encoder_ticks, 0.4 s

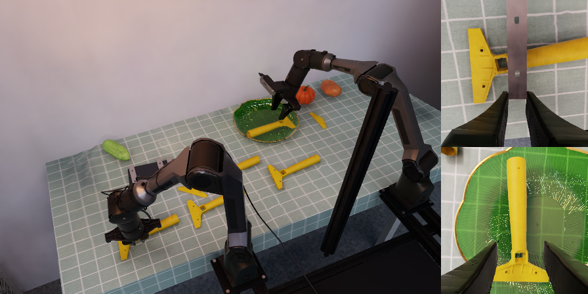R joints 16 129 -107 20 65 -83, 444 -86 93, 5 32 -95, 100 4 6, 46. L joints 63 100 -50 -20 48 83, 171 520 59, 19 -9 -98, -14 -99 6, 17. Camera -459 557 1016, 64 -29 -71, -42 -91 0
2234,3512,831,2275,2784,1104,46,2768,3183,1475,1815,2589,2997,17

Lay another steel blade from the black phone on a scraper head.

2221,3527,822,2276,2792,1085,46,2804,3181,1479,1824,2609,3022,12
